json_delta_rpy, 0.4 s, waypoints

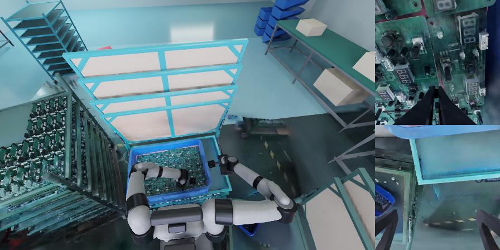R 314 -298 212, 3 -2 -100, 100 0 3, 89. L 288 13 29, 2 17 -99, -100 10 -1, 5. Camera -76 -41 1218, 61 -3 -79, -8 -100 -2

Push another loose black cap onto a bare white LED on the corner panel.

{"left": {"position": {"x": 13.7, "y": 16.9, "z": 24.2}, "rotation": {"roll": -0.2, "pitch": -0.5, "yaw": 4.2}, "grip": 0.01}}
